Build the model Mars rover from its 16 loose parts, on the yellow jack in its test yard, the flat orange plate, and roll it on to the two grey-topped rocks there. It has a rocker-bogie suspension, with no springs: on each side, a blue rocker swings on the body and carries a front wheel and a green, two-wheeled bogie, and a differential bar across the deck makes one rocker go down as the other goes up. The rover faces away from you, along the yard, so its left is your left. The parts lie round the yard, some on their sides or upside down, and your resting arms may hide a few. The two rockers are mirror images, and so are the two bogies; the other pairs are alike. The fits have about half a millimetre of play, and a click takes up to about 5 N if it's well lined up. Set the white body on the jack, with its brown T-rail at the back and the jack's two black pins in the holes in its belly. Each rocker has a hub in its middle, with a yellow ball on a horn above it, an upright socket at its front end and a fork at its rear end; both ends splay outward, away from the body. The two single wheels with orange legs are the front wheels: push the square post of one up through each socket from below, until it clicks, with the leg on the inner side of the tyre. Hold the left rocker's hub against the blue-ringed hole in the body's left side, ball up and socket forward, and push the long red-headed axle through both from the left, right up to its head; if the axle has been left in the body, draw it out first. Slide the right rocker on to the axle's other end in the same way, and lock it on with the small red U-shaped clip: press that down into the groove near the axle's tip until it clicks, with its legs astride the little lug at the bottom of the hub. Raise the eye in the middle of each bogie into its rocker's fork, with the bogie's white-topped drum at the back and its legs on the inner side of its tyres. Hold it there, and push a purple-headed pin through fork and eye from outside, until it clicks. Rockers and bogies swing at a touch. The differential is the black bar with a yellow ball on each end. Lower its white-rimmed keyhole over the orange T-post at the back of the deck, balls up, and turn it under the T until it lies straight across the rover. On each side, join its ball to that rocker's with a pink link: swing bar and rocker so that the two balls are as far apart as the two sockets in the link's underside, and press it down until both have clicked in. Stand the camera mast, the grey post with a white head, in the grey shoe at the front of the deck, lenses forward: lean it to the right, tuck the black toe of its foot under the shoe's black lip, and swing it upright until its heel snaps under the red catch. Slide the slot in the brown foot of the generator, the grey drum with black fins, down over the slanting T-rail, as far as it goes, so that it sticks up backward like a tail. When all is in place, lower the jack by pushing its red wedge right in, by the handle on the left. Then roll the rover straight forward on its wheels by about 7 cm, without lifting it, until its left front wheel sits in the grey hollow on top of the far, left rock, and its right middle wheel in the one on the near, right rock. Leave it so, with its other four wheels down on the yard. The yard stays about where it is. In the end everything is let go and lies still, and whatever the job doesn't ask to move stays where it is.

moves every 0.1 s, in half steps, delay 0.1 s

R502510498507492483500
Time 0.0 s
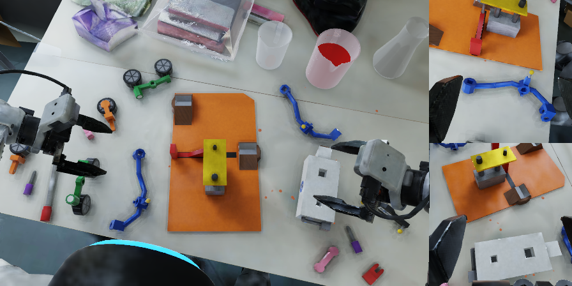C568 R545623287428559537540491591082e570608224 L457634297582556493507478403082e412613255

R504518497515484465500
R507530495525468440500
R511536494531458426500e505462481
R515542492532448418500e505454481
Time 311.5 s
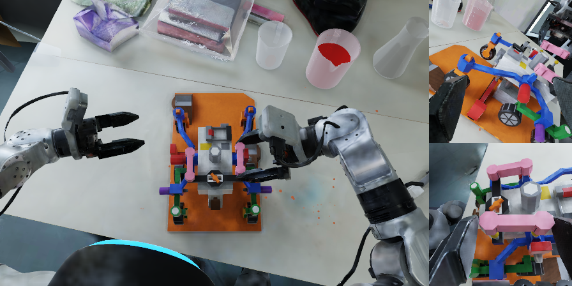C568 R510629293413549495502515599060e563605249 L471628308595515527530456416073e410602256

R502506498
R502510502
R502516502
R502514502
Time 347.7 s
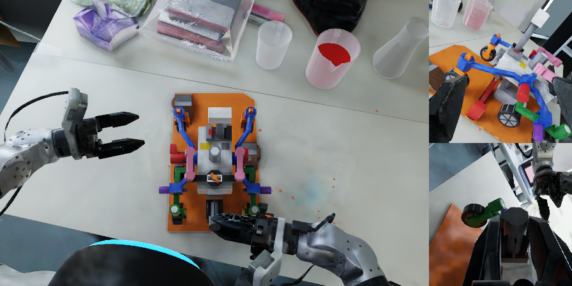C568 R499635266403513520498412548020e564622220 L471628308595515527530456416073e410602256

R502508498
R500508498
R500502500
R500498502498502500490
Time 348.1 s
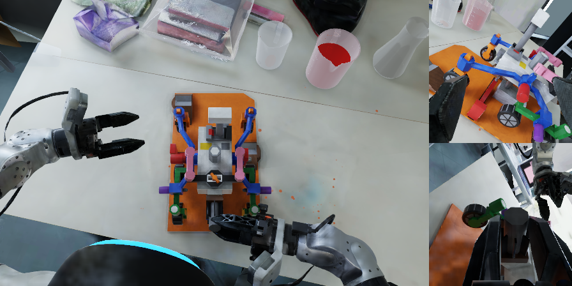C568 R499635266403512520499412548020e564622219 L471628308595515527530456416073e410602256

hold
hold
hold
hold
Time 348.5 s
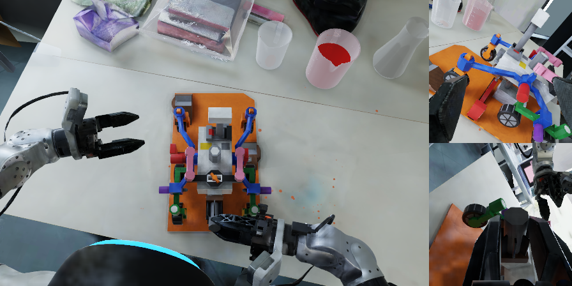C568 R499635266403512520499412548020e564622219 L471628308595515527530456416073e410602256

R500498502500500500514
R500498502500500500513
R500498500500500500510
hold
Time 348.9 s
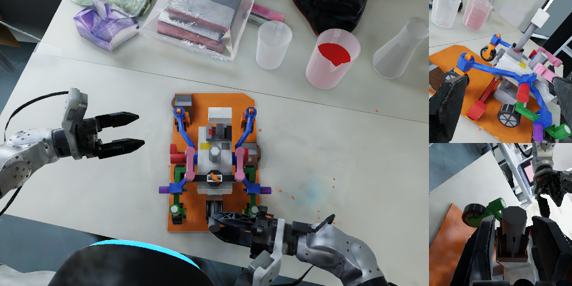C568 R499635266403512520499412548031e564622219 L471628308595515527530456416073e410602256

hold
hold
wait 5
R522496499 L502528512520502509508
R546492495498502500500 L503556522539502516508
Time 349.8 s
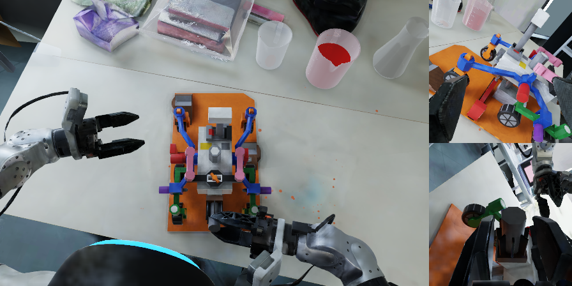C568 R499635266403512520499413548032e565621219 L471629308595514527530456415075e411603256

R571480518490514498500 L505594536565502531505
R583468542483524496500 L505612544583498538500
R583454581476536500500 L506610542579496541500
R576448604471542506500 L503600536568494538500
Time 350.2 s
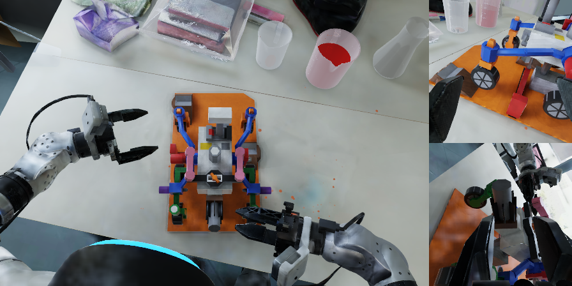C568 R511632269405517527500416555032e568613219 L474644314593517533534494406081e416615260

R568446617467544511500 L502572524540496526500
R564448618463544512500 L504554516521498517500
R558456604465538511500 L499526508507500509500
R554462593467534511500 L502512502
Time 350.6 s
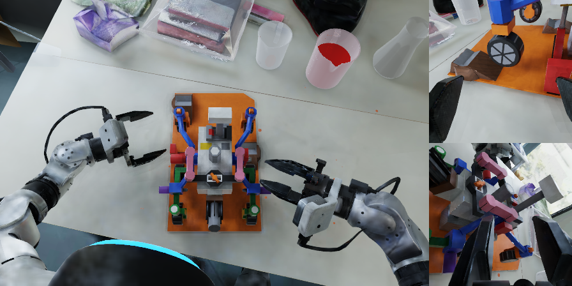C568 R522623289413520544518428567032e570606225 L475657318589521540536521409081e423625262

R543472570475526510500
R535476555481520509500 L506500497
R521486531489512506500 L508500497
R513490518496508503500 L508500497
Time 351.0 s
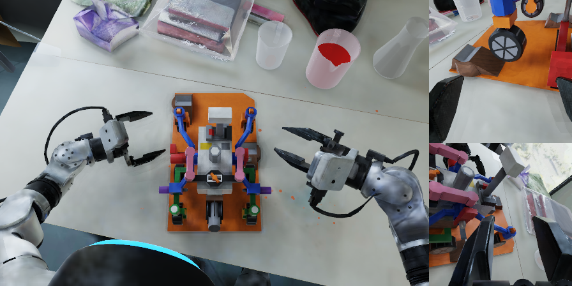C568 R528618300418523553531440574032e570604229 L474657318589522540536522409081e424625263

R507494509 L506500497
R505492507 L504500499
R505492505
R505492505
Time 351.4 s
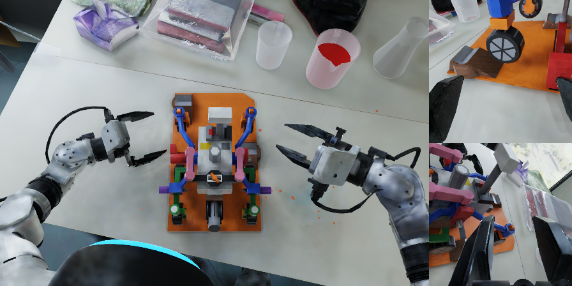C568 R528619301419523553533442575032e570604230 L475657318589522539535522409081e425625263

R505492505
R505494503
R503496504
hold
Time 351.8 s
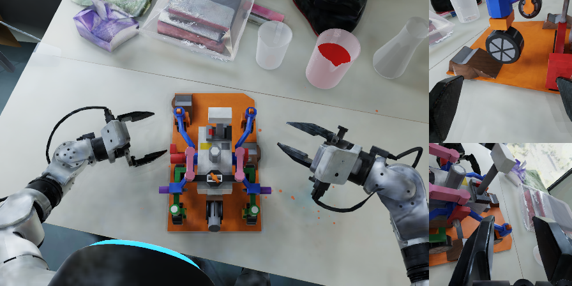C568 R529618302419522555533441574032e570604230 L475658318589522539535522409081e425626263

hold
hold
hold
L506500501
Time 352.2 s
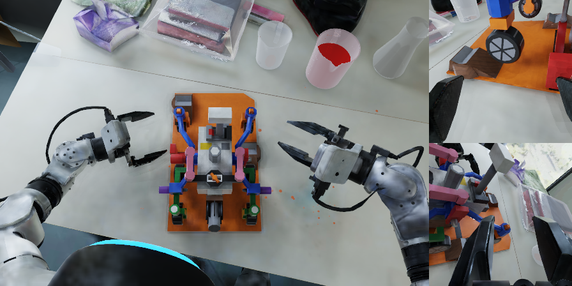C568 R529618302419522555533441573032e570604230 L475658318589522539535522409081e425626263

L511500504
L515502504
L512504502
L512504502500502500500
L516502502
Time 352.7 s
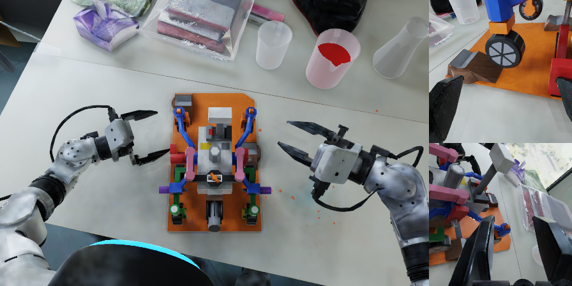C568 R529618302419522555533441573032e570604230 L477657319589522539535522409081e426626264

L518502499
L522498497
L526498496498504498500
L528498496498506498500
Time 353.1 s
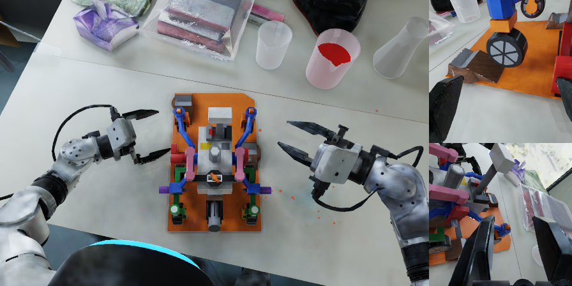C568 R529618302419522555533441573032e570604230 L478658319589523540535523409081e426626264

L530498496500508498500
L526498496500506498500
L516502498
L514502498
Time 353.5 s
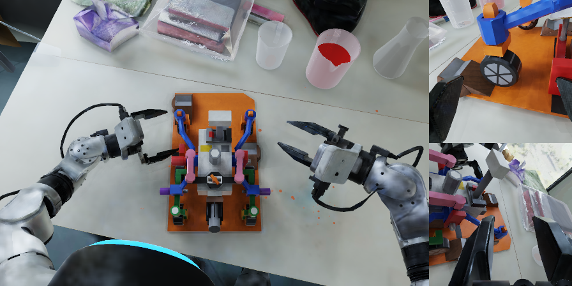C568 R529618302419522555533441573032e570604230 L482658319590522537532522408081e428626265

L518500499500504500500
L518500499
L516500500
L518500497
